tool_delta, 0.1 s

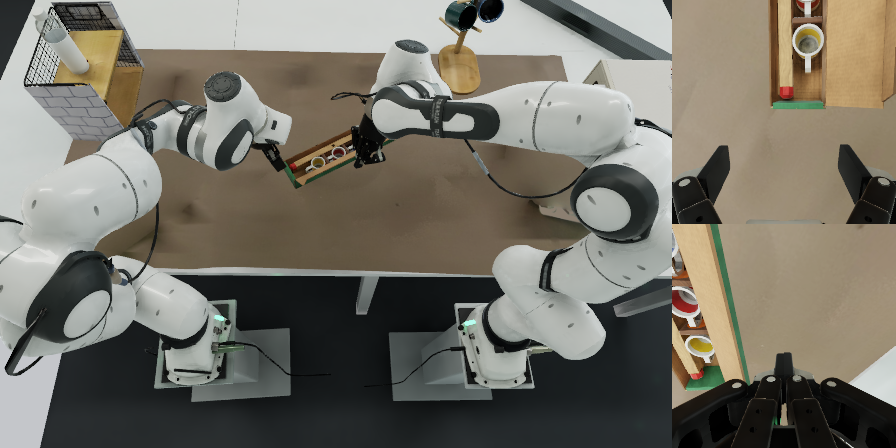R 60 929 584, -26 94 -20, 49 -5 -87, 3. L -164 918 610, 12 97 22, 49 14 -86, 85. Camera 1079, 0 92 40, 100 0 0

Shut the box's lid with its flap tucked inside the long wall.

R508500513504491498497 L509500501501502500499
